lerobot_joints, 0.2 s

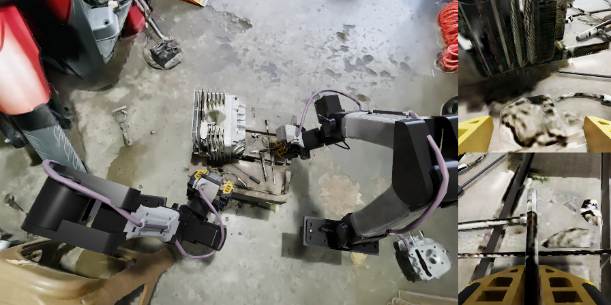R joints 15 106 46 -28 -52 -85, 230 -112 346, -18 77 -61, 98 21 -3, 8. L joints -100 100 22 6 -64 -69, 112 66 346, 87 -29 -40, -32 -95 -1, 69. Camera -14 9 1054, 29 4 -96, 13 -99 0
{"right_j1.pos": 15.1, "right_j2.pos": 105.8, "right_j3.pos": 45.9, "right_j4.pos": -28.2, "right_j5.pos": -51.6, "right_j6.pos": -85.2, "right_grip.pos": 9, "left_j1.pos": -99.8, "left_j2.pos": 99.9, "left_j3.pos": 22.0, "left_j4.pos": 5.7, "left_j5.pos": -64.5, "left_j6.pos": -69.5, "left_grip.pos": 73}

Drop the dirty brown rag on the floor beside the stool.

{"right_j1.pos": 15.1, "right_j2.pos": 105.8, "right_j3.pos": 45.9, "right_j4.pos": -28.2, "right_j5.pos": -51.6, "right_j6.pos": -85.2, "right_grip.pos": 0, "left_j1.pos": -99.9, "left_j2.pos": 104.7, "left_j3.pos": 20.4, "left_j4.pos": 7.0, "left_j5.pos": -63.5, "left_j6.pos": -69.2, "left_grip.pos": 74}
